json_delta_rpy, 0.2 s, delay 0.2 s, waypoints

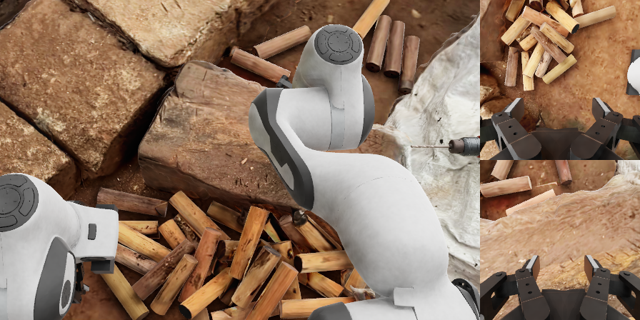R 639 -154 195, 10 5 -99, -52 -85 -10, 56. L 327 206 331, 0 -3 -100, -100 -2 0, 85. Camera 144 -42 1326, 33 1 -94, 2 -100 0

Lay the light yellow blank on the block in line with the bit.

{"right": {"position": {"x": -50.7, "y": 28.9, "z": 0.0}, "rotation": {"roll": 1.6, "pitch": 0.3, "yaw": -2.8}}}
